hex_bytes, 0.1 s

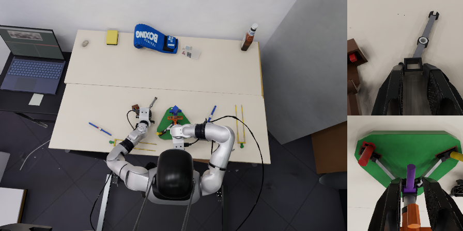R 26 970 256, -2 97 24, -100 0 -10, 23. L -133 1070 402, 9 52 85, 99 -1 -10, 20. Camera 1079, 1 94 33, 100 -1 0

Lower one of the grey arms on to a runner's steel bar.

800800800800800800B657FF80C8027FB7FC809FFF
